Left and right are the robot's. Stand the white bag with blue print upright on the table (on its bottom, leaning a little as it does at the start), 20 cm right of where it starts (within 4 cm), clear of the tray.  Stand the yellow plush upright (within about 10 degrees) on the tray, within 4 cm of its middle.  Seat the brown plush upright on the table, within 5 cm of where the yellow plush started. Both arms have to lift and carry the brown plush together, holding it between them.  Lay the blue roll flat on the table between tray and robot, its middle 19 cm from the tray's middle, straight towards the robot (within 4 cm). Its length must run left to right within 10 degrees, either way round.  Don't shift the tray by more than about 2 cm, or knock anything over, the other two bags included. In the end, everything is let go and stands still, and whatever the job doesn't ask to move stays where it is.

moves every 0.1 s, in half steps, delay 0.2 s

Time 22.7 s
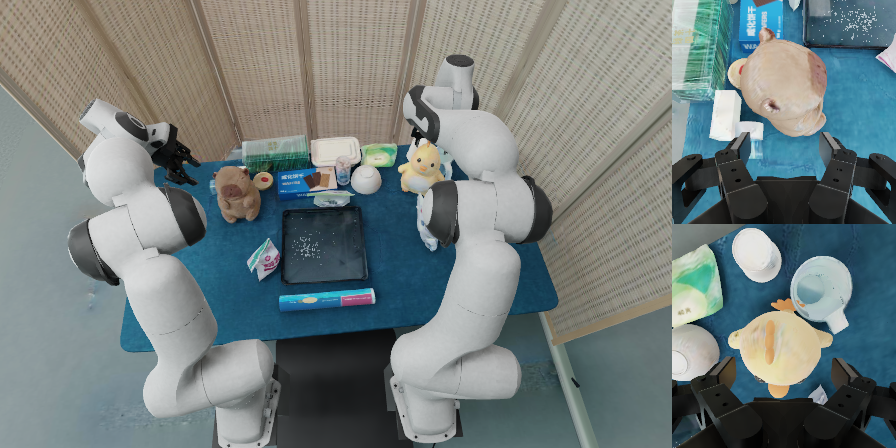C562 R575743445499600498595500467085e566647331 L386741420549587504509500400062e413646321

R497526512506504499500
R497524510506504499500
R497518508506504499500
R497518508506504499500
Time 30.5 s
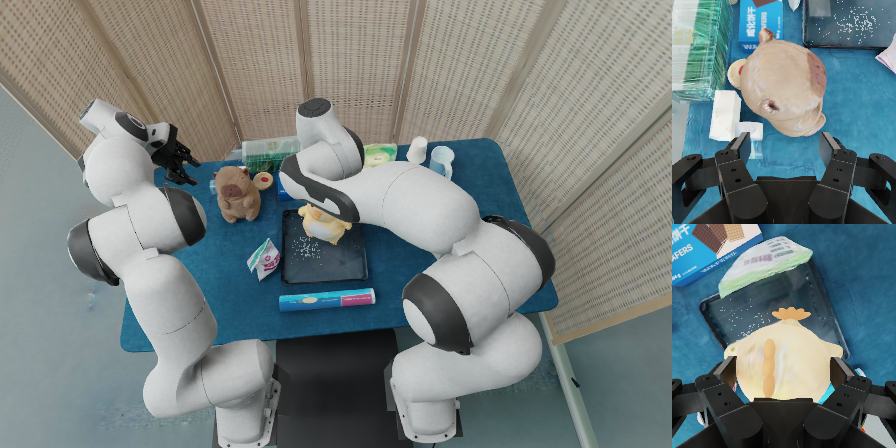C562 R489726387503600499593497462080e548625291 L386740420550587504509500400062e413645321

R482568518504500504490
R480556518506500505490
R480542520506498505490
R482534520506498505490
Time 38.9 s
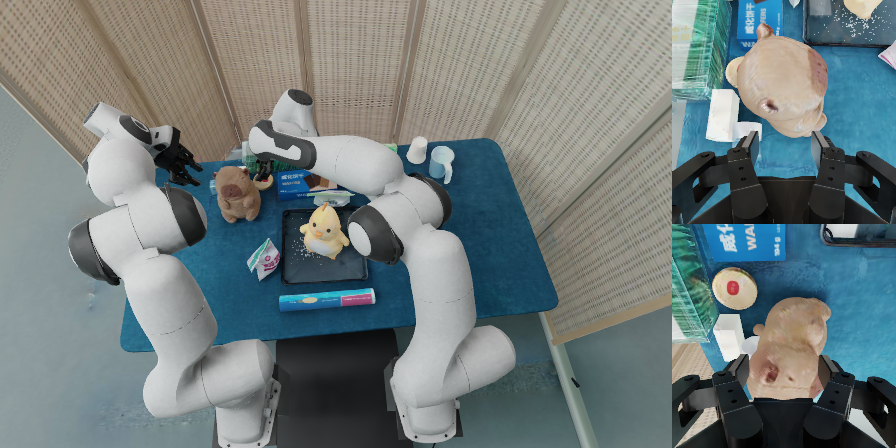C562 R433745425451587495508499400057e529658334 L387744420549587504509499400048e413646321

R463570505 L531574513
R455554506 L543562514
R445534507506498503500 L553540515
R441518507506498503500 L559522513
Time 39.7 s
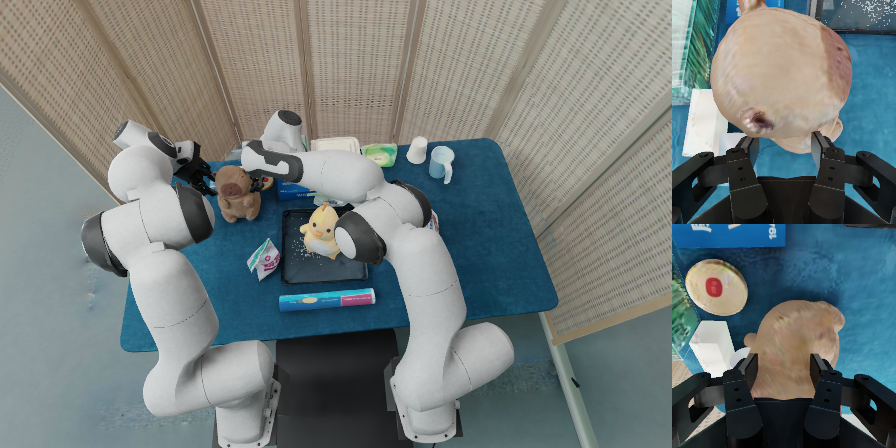C562 R424761425451587495508499400048e523669338 L394761422547588505509501400048e415649325

R455496488 L560494499497500492500
R457494486 L560492499497502492500
R459484486 L560482499497502490500
R459476484 L560474499497502490500
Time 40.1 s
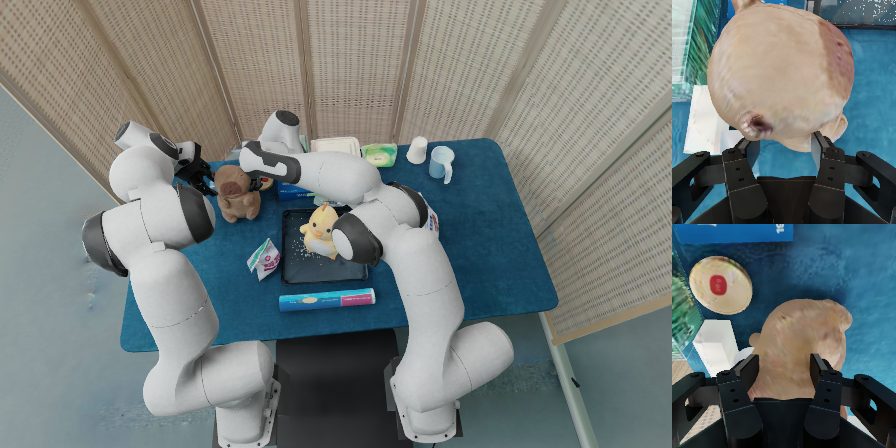C562 R423761426451587496507500400048e522671338 L394762422546589506510501400048e415649325

R459458484 L560458499497502490500
R461444484 L558442499497502490500
R461422482 L558424497495502489500
R464406479 L561408493495502489500
R466390477 L561394489493504489500
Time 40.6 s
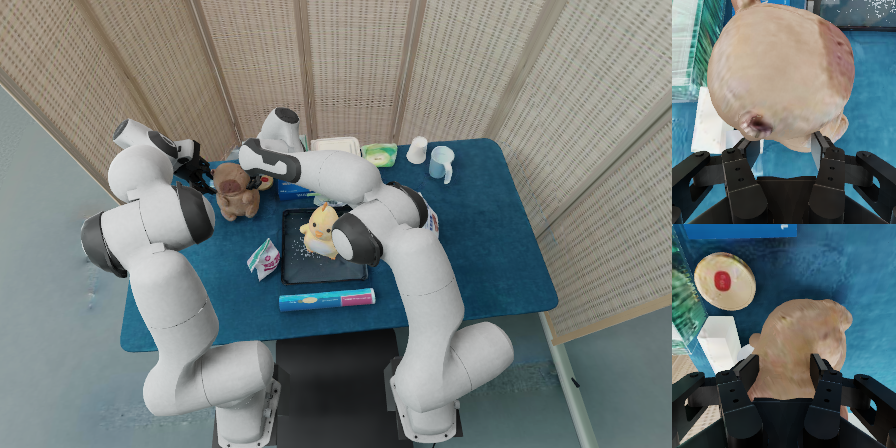C562 R422759427451587496507500400048e522671338 L393759423546589507510503401048e415648324

R466382475 L563386490491504489500
R468408475 L563414488491504489500
R468438475 L561444489491506489500
R468468475 L561472489491506489500
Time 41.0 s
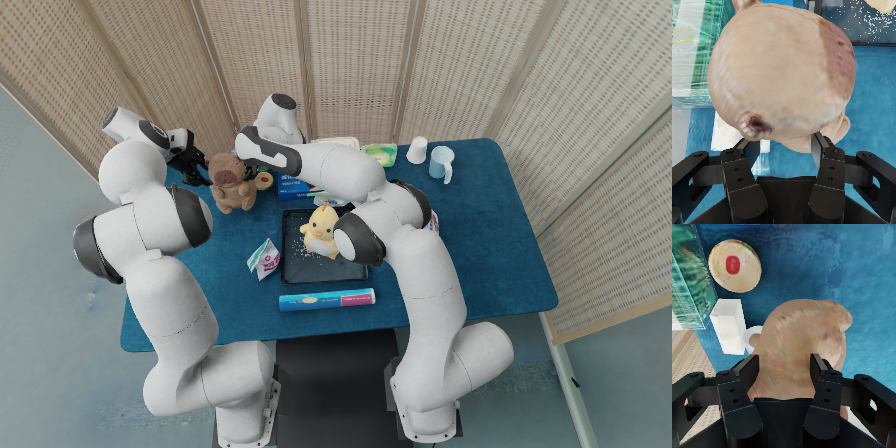C562 R422746427451587496508500400048e522667336 L393746424545589509511504401048e416644320

R468484475 L559490489489506489500
R468488475 L559494489489506489500
R466488477 L559492489489506489500
R466488477 L559492491489506489500
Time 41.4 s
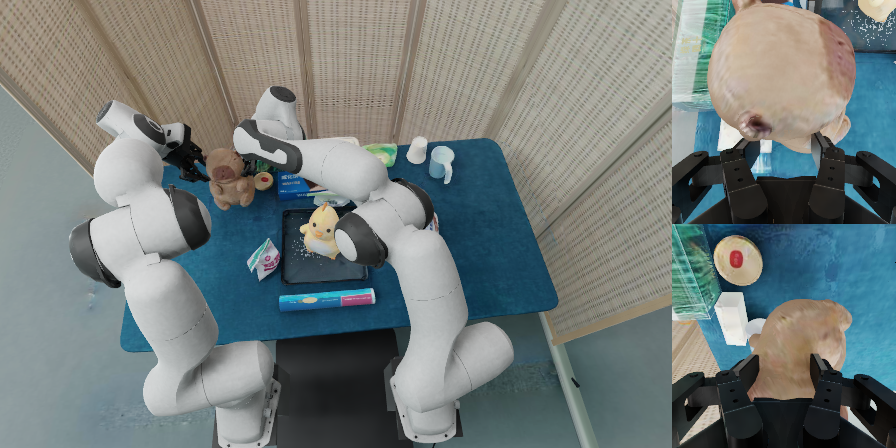C562 R422742427451587496508500400048e523664335 L393742423545589509511505401048e417642318

R466488477 L559492491489506489500
R466488477 L559492491491504489500
R466488477 L559492491491504489500
R466488477 L559492491491504489500
R466488477 L559492491491504489500
R478470478 L571474492491504489500
R490452479 L583456493491504489500
R512426481 L605428495491506489500
R530402481 L621404495491506489500
R558386481 L647388495489506489500
R540410476 L629412490489506489500
R555412473 L644412487489506489500
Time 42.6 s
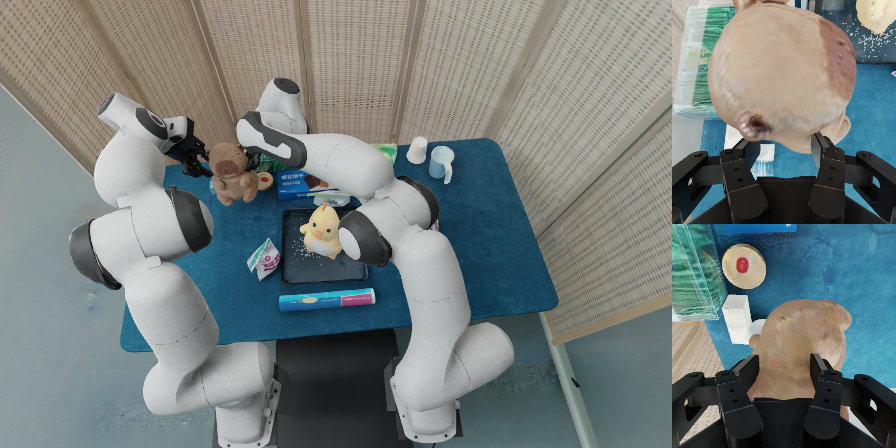C562 R427735429452587496507500400048e526661334 L399735425546588510512505401048e419640316

R553430471499496506500 L640430485489506491500
R559440469499496506500 L644440483489506491500
R561446469497494506500 L648446483489506491500
R537460467497494506500 L624460479489506491500
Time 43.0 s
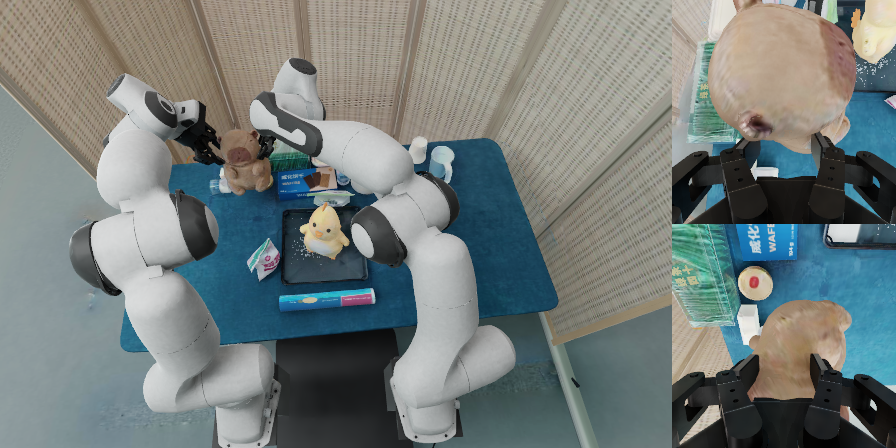C562 R440723431453588497507500400048e532653331 L411724427546588510511505401048e423636312

R537468465497494508500 L624468479489504491500
R539476467499494508500 L628474480491504491500
R549478468499494508500 L638476480491504493500
R535480469499496508500 L624478483493504493500
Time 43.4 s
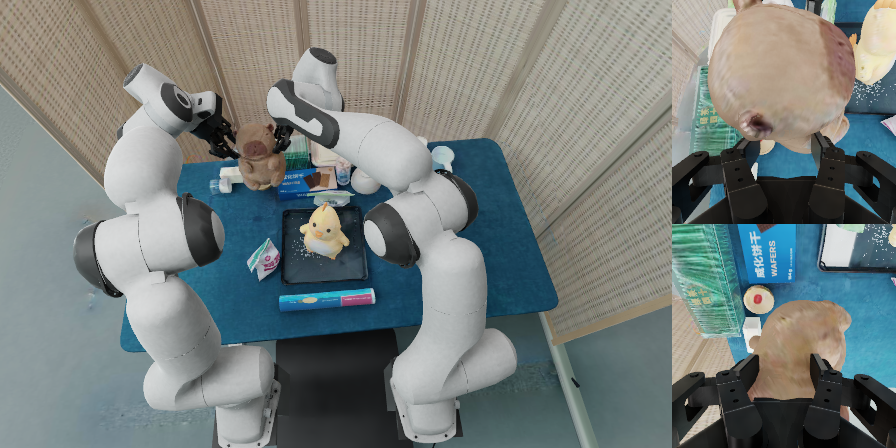C562 R452718432453588497507500400048e538648329 L424719428547588508511504401048e426635310

R539482469499496508500 L628480486493504493500
R541484470499496508500 L632484486493504493500
R551486470499496508500 L640486487495502493500
R533488471499496508500 L624488485495502493500
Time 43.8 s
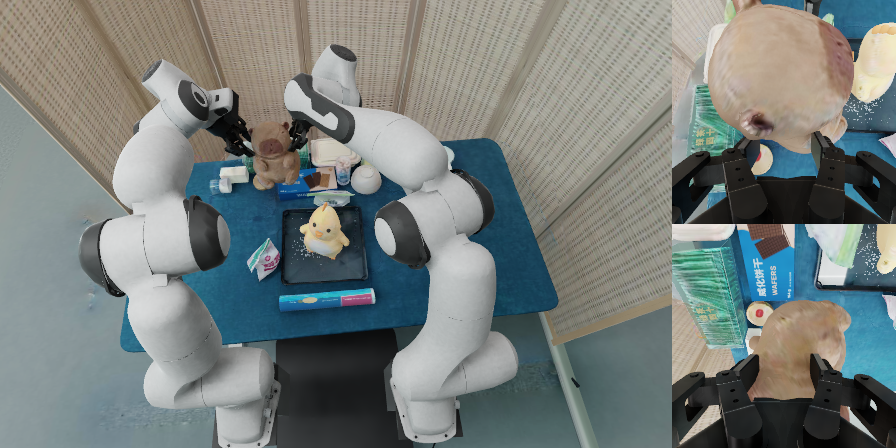C562 R464717433453588497507500400048e543644326 L435717429547588507510503401048e429634310

R537488471499496508500 L626488485495502493500
R539488471499496508500 L630488486495502493500
R549488472499496506500 L640486489495502493500
R533486471499496506500 L624486487495502493500
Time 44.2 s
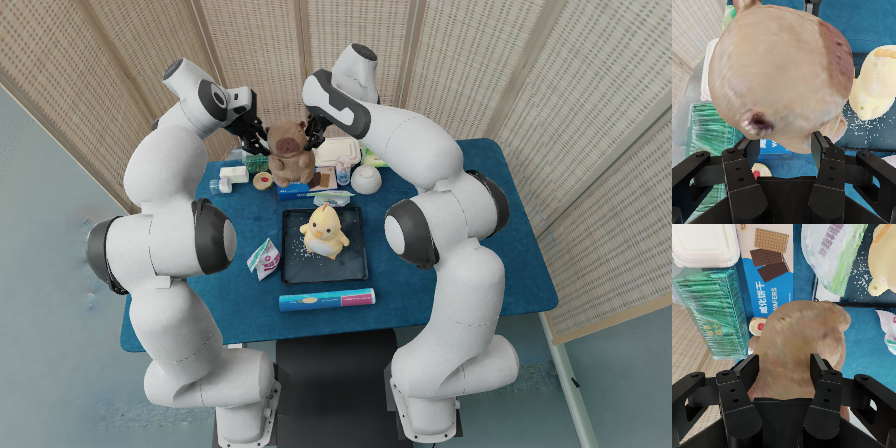C562 R476717433453588497507500400048e547641324 L447717430547588507510503401048e431634309

R535486473499494506500 L626486487495502493500
R537488473499494508500 L628488487495502493500
R545488474499494508500 L637488490494502495500
R528490474499496508500 L621490491494502495500
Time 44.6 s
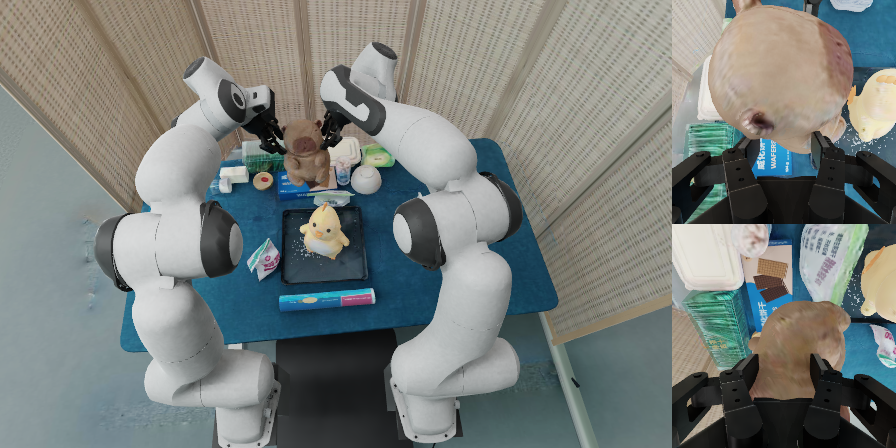C562 R488717434453588497507500400048e550639323 L459717430548588507510503401048e434634309

R532490475499496508500 L625490491494502495500
R534490475499496508500 L627492493494502495500
R544490478499496508500 L637494496494502495500
R526488478499496508500 L621496499494502495500
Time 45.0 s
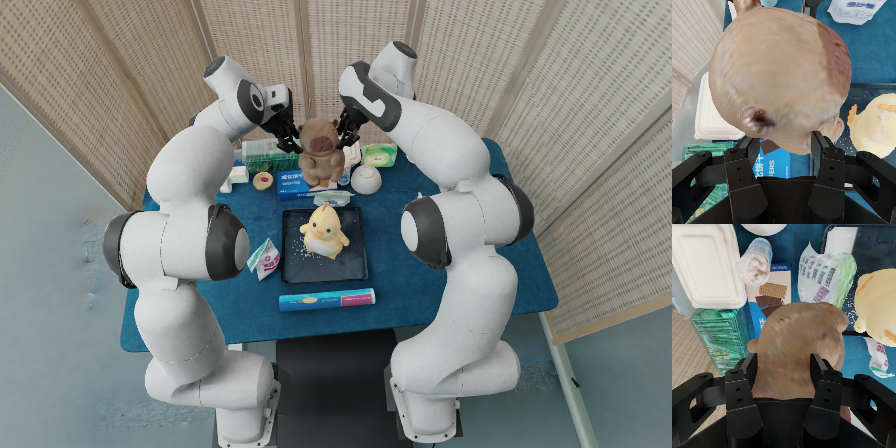C562 R500717435453588497507500400048e554638321 L471716430548588507510503401048e437634309

R530488481499498508500 L624496501492502495500
R532486481499498508500 L628496504492502495500
R542486484499498508500 L638496507494502495500
R524486482499498508500 L622496505494502495500
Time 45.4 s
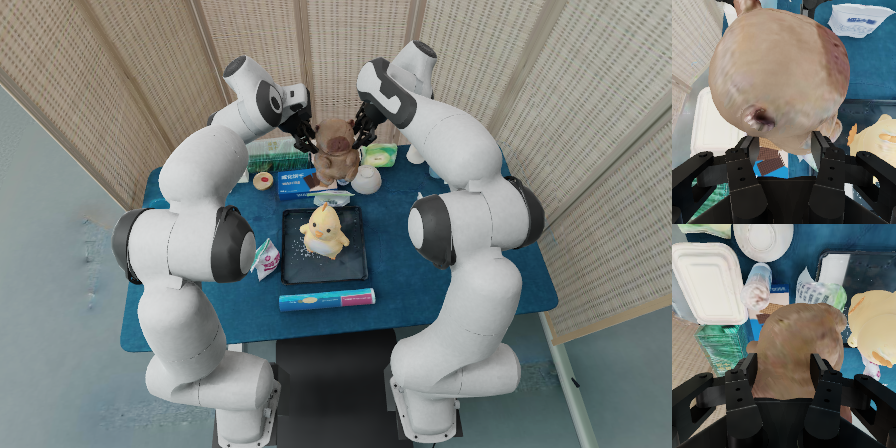C562 R512718435453588496508500400048e557637321 L483716431548588507510503401048e440634310

R528486482499496510500 L628496506494502495500
R530486483499496510500 L630496506494502495500
R537486485499496510500 L640496509494502495500
R520484484499496510500 L622496509494502495500
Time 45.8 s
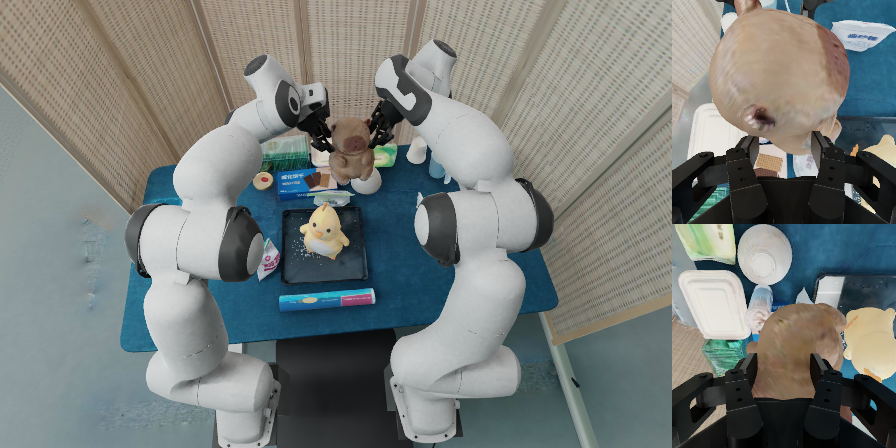C562 R523718436454589497507500400048e560637321 L494716431548587507510502401048e443636312

R521484486499496510500 L626496509494502495500
R525482488499496510500 L629494512496500496500
R533482491499494510500 L639494513
R517482489499494510500 L623496511
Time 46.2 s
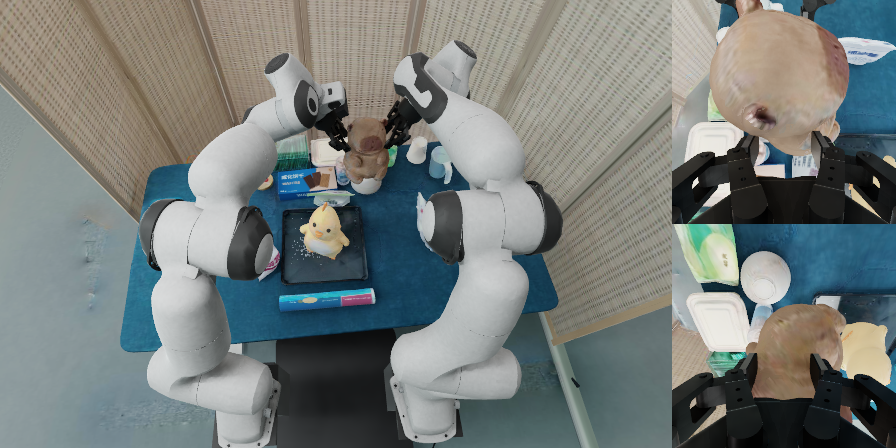C562 R535719436454589497507500400048e563637320 L506717432548588506509502400048e446638315

R521482494497494510500 L627496512496500496500
R522484496497494510500 L629498514494500495500
R532486499497492510500 L637500514496500496500
R516488499497492510500 L621500511496500496500
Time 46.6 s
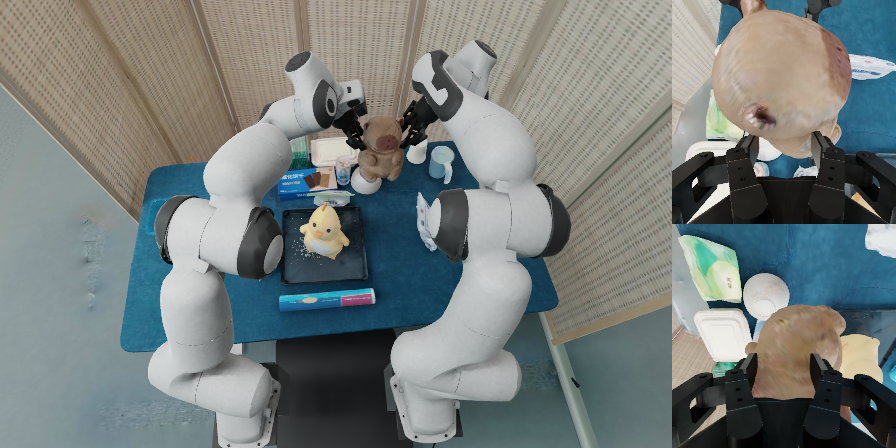C562 R547718436454589498506500400048e566637320 L518716433548588506509502400048e450641317

R520490500497492510500 L627502512494502495500
R524490500497492508500 L631502512494500495500
R532490501497490508500 L639500513494500495500
R516490497497490508500 L624500507494502495500
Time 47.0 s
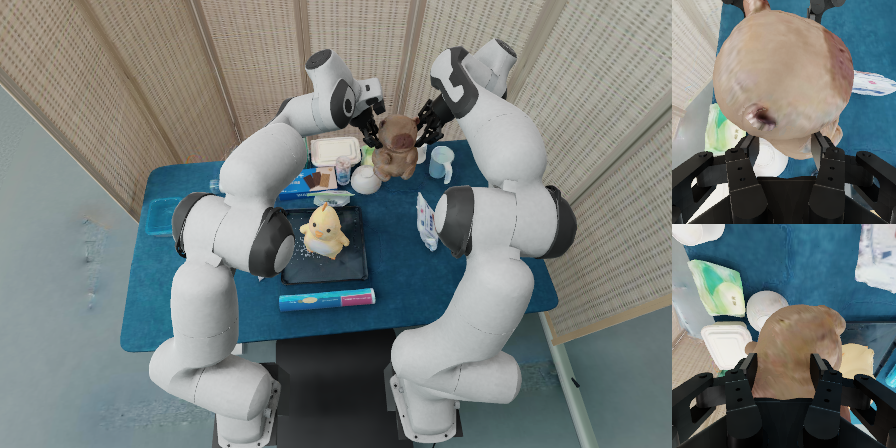C562 R558718437453588498505500400048e569639322 L530716434548588507510502400048e455645320

R512490497497488508500 L618500505495502493500
R502490496497488508500 L610500504495502493500
R498490496495488508500 L602500503494502495500
R493490493495488508500 L598498501494502495500
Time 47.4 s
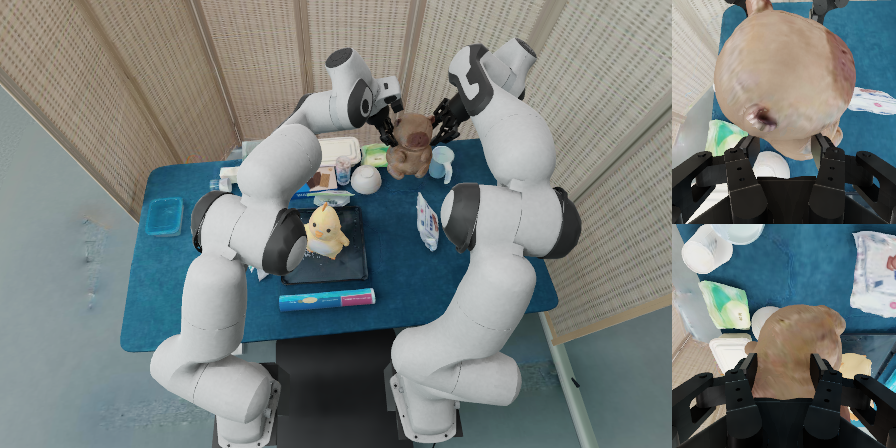C562 R569718439453588499504501400048e572641324 L541716436548588507510502401048e460651324

R483490490495488508500 L587498498494502495500
R477490490495488508500 L581500497494502495500
R471490489495488506500 L575500495495500493500
R469490489495488506500 L573498495497500494500
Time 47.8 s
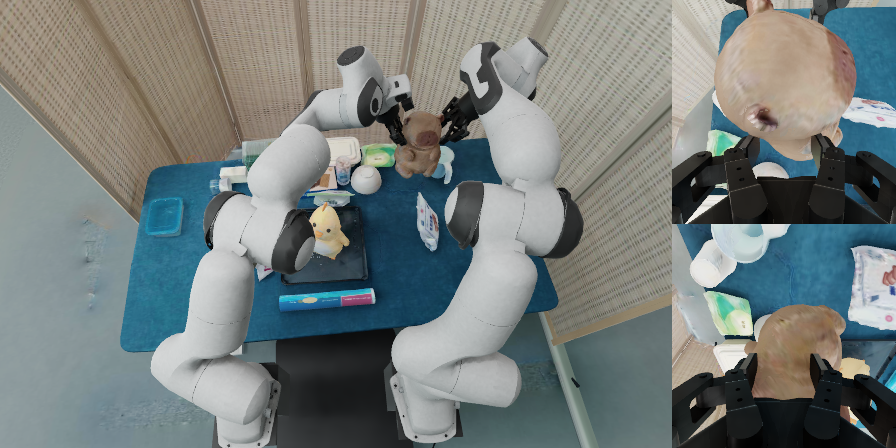C562 R575718440453588500504501400048e574643325 L547716437547588506509502400048e463655326

R469490487495488506500 L573498493496500496500
R469490485495488508500 L573498493496502496500
R471490485495488508500 L575498491496502496500
R465492485495488508500 L569498490497502494500
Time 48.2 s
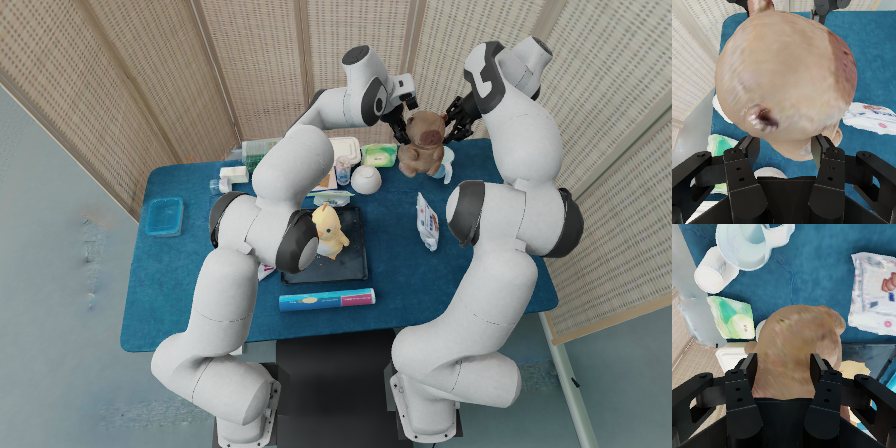C562 R578718440453588500504502400048e575644326 L550716438548588506510502401048e464658328

R459492484495488508500 L561500489497502494500
R453492484495488508500 L555500489494500495500
R451490484493488507500 L551498489494500495500
R451490484495488508500 L551498489496500496500
